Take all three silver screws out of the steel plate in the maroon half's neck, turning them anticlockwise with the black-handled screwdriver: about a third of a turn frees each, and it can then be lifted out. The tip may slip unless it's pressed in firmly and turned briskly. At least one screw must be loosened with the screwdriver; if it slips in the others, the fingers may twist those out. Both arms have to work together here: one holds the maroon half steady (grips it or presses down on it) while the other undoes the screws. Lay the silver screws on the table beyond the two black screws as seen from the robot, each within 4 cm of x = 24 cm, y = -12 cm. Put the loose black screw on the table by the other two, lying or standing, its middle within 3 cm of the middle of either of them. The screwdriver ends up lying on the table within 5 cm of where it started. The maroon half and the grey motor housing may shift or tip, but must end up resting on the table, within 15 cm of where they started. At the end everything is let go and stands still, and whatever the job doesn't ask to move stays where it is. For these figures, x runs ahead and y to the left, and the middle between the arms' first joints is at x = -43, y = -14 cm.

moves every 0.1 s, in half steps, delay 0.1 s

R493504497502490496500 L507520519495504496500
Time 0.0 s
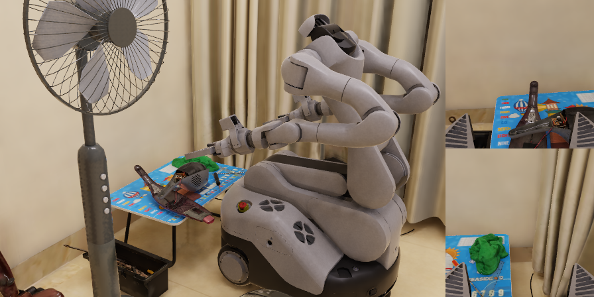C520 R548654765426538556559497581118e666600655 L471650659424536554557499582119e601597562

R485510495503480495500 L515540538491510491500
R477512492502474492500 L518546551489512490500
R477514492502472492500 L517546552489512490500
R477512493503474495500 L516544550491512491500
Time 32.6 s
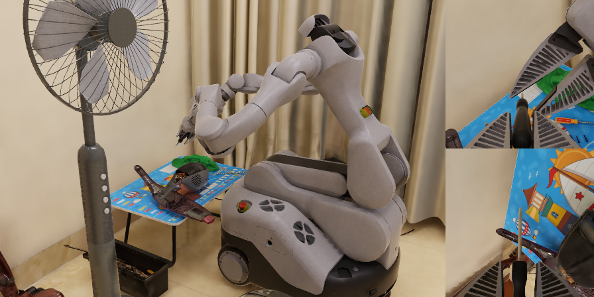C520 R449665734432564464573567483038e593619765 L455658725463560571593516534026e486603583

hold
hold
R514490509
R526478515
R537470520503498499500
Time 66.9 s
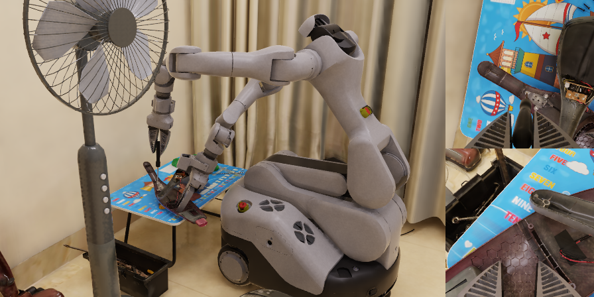C520 R451716671452588497492499600038e547607729 L429669706486598514596517479025e468553627

R505504498 L503516488503422488490
R505504498 L503506493505424489490
R507508499 L498496495505418489490e509488537
R507508499 L499496493504420491490e508492530
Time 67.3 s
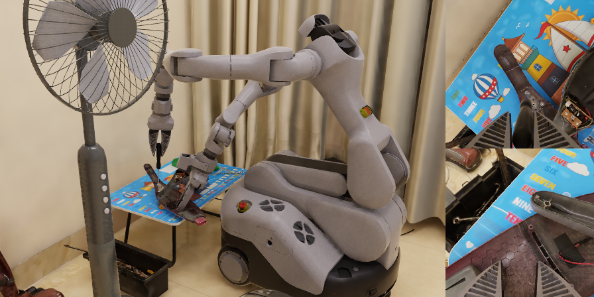C520 R451715671452588497492499600038e547606729 L429672706487598511596510524025e468555633

R507506499 L499494493504422491490e507492523
R507506499 L496494494503442493490e504494515
R509508500 L494492493500462496490
R509508500 L494494495499484497490
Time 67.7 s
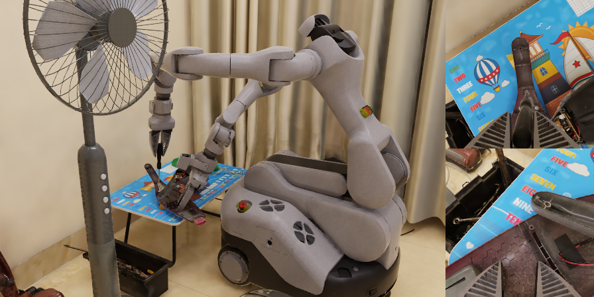C520 R451715671452588497492499600038e547606729 L430671705488599509584506554025e469555636

R506506501 L496498500
R506506501
R506506501
R506506501
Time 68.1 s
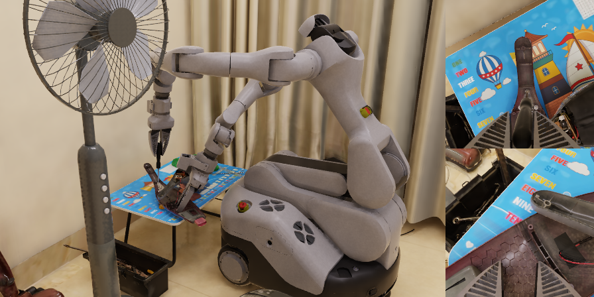C520 R451715671452588497492499600039e547607729 L429671705488599509584505555025e469554637

R506506501
R507506499
R506506501
R506506501
R506506501
R506506501
R506506501 L499496497
R506506501 L499494497
R507506499 L497492496
R507504499 L497492496e504476502
R505504498 L499490497e505470503
R507504499 L496482503
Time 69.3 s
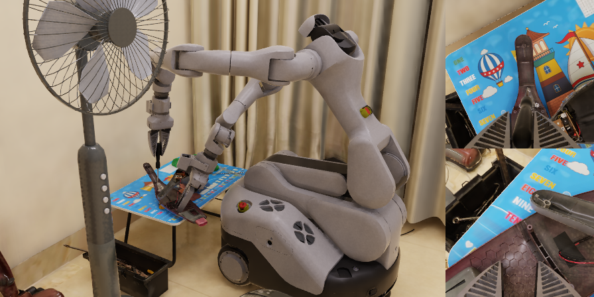C520 R451716671452588497492499600038e547607729 L429671704488599508583506555025e470552637

R505504498 L499474506
R505504498 L503474504
R505504498 L503466499e508464497
R505504498 L504460497e510456498
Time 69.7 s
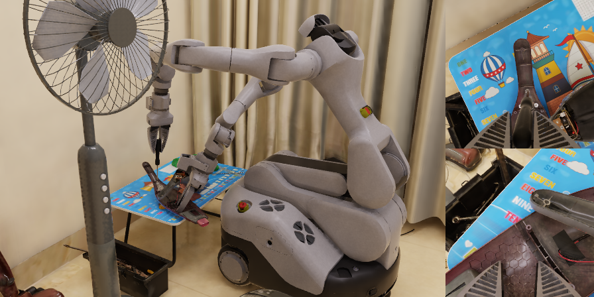C520 R451716671452588497492499600038e547607729 L429667703488599508583506555025e471548637

R505504498 L498456510
R505504498 L499470511
R505504498 L503488504499542506490
R505504498 L504494502497586512490e503470470
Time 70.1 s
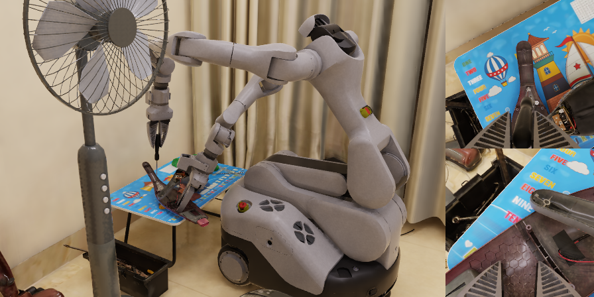C520 R451716671452588497492499600039e547607729 L428661703487599509585507552025e472543636

R505504498 L513500501492614512490e510452465
R505504498 L512492503491634515490e513440458
R505504498 L517486506490652517490e514442447
R505504498 L529486498485666517490e511450439
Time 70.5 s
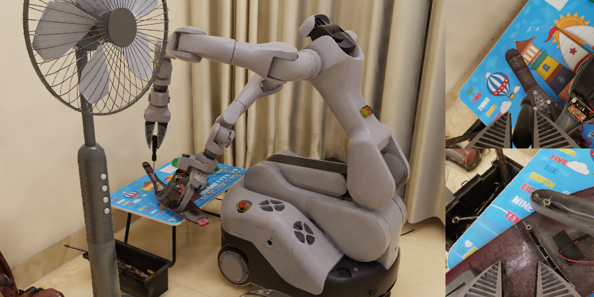C520 R451716671452588497492499600039e547607729 L424662705482597515598517504025e472539631

R505504498 L541490488481676517490e506462435
R505504498 L548496478476678518490e503478437
R505504498 L548502467474676519490e498494448
R505504498 L542506462475666519490e495508464
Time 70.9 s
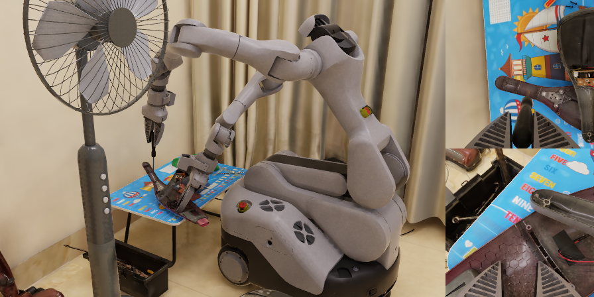C520 R451716671452588497492499600039e547607729 L424660708485596523575526439025e473535625

R505504498 L530508463478654518490e492516483
R505504498 L520510461482612514490
R505504498 L518514462483612512490
R505504498 L514508480488606512490
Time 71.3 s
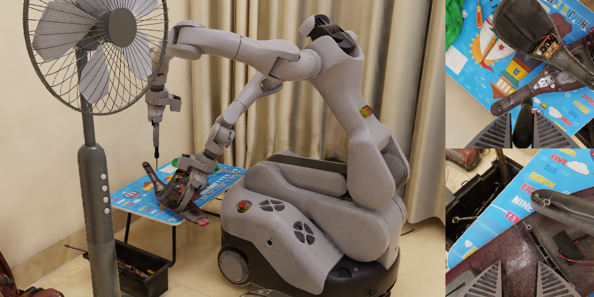C520 R451716671452588497492499600039e547607729 L426660704493597521499521402025e472536624

R505504498 L512502497493572506490
R505504498 L516502499493576506490e495526535
R505504498 L509502504495594511490e496530542
R505504498 L520512494492604507490
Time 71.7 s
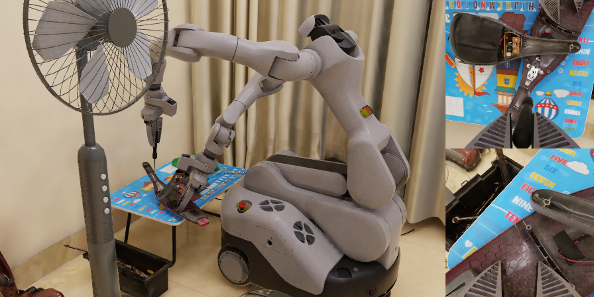C520 R451716671452588497492499600039e547607729 L425659704495598520449515415025e472539629

R505504498 L536512493490566502490
R505504498 L549508494487534499490e508494526
R505504498 L552510502490510498490
R505504498 L540508508493502501490
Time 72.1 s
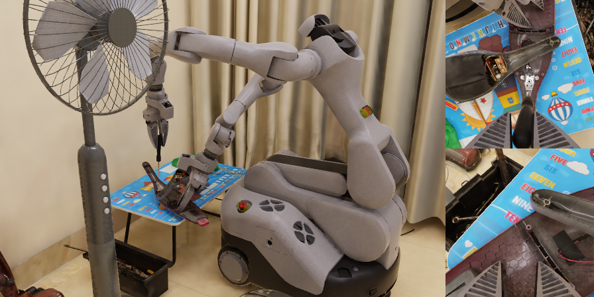C520 R451716671452588497492499600039e547607729 L431661703500599514422509438025e472541635

R505504498 L525504507
R505504498 L513510506
R505504498 L506516505
R505504498 L505520503e505498509
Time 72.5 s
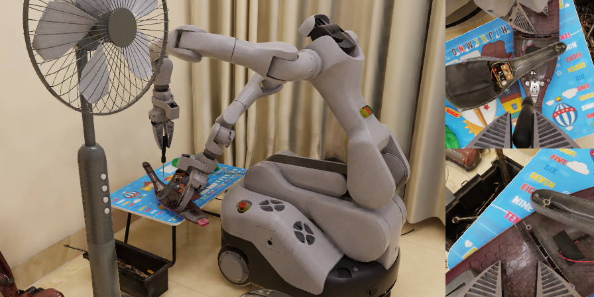C520 R451716671452588497492499600039e547607729 L435664704499599512422507438025e473540636

R505504498 L504518500e504494511
R505504498 L502506510
R505504498 L502506510
R505504498 L505510504
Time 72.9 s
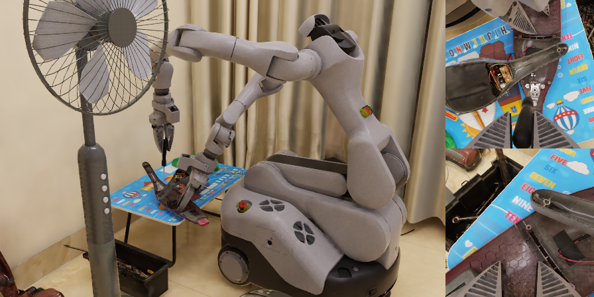C520 R451716671452588497492499600039e547607729 L435666704499599512422507438025e473540638

R505504498 L504514502
R505504498 L504512502
R505504498 L504508502
R505504498 L504502502
